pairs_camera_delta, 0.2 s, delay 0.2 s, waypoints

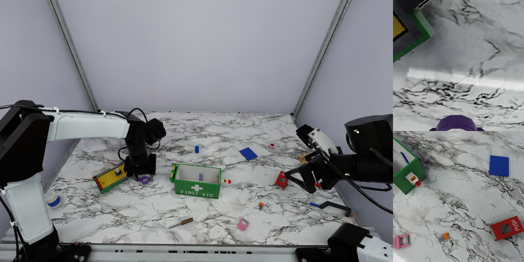R 280 97 520, -44 15 89, 81 -37 46, 95. L -190 172 700, -2 77 64, 99 -7 12, 49. Camera 643, 1 -76 -65

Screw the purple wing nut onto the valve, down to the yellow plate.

R: position x=+0 y=+0 z=+0 rotation rx=+0.3 ry=-0.1 rz=+0.1 | L: position x=-34 y=-30 z=-13 rotation rx=+0.8 ry=-17.3 rz=-14.8 grip=-43
